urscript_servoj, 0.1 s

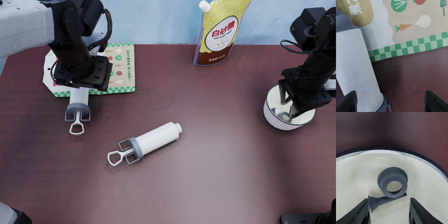R joints 6 98 65 -61 0 86, 274 -284 56, -8 -1 -100, -98 -17 9, 40. L joints -20 101 73 -52 -3 -9, 337 199 80, 18 0 -98, -17 -98 -3, 64. Camera -27 47 584, 49 -5 -87, -5 -100 3
servoj([0.1044, 1.7138, 1.1319, -1.0719, 0.0053, 1.4992]) # right
rq_move(151) # right
servoj([-0.3459, 1.7544, 1.2677, -0.9100, -0.0582, -0.1653]) # left
rq_move(88) # left

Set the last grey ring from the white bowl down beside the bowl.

servoj([0.0966, 1.7223, 1.0842, -1.0195, 0.0062, 1.4888]) # right
servoj([-0.4321, 1.7245, 1.2931, -0.9857, -0.0341, -0.0740]) # left
rq_move(87) # left
